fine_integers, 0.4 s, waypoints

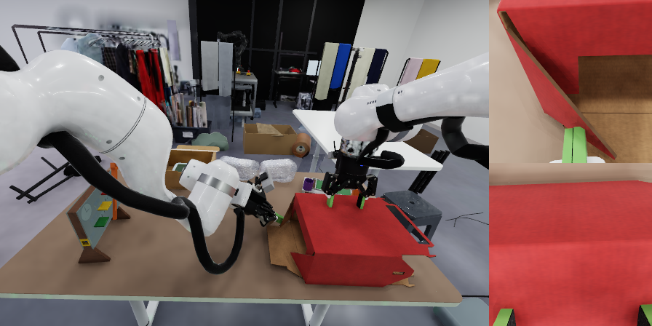R 470 -313 122, -20 1 -98, -3 -100 0, 87. L 496 -129 36, 6 -83 -55, -100 -8 1, 0. Camera -19 17 532, 87 -3 -49, -1 -100 6
47017,-31275,12191,-31229,402,3110,8742,49590,-12909,3644,17005,-15573,9106,37

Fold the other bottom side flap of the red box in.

46745,-31316,11794,-31230,356,3064,8760,46822,-15544,3765,16448,-15583,9294,4037
